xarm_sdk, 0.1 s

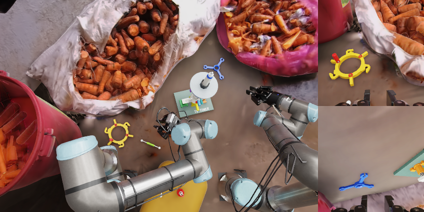R 500 -395 131, 53 64 -56, -66 73 20, 28. L 314 97 165, 19 68 -70, 91 -38 -13, 26. Camera 139 92 1265, 24 0 -97, 0 -100 0
right.set_servo_cartesian([499.6, -395.2, 131.2, 160.3, 53.3, -153.7])
right.set_gripper_position(270)
left.set_servo_cartesian([314.4, 96.7, 164.5, -169.3, -44.2, 59.6])
left.set_gripper_position(256)

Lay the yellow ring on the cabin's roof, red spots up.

right.set_servo_cartesian([576.7, -321.8, 81.0, 174.3, 44.3, -154.7])
right.set_gripper_position(271)
left.set_servo_cartesian([283.9, 173.0, 92.9, -173.4, -41.5, 74.7])
left.set_gripper_position(253)
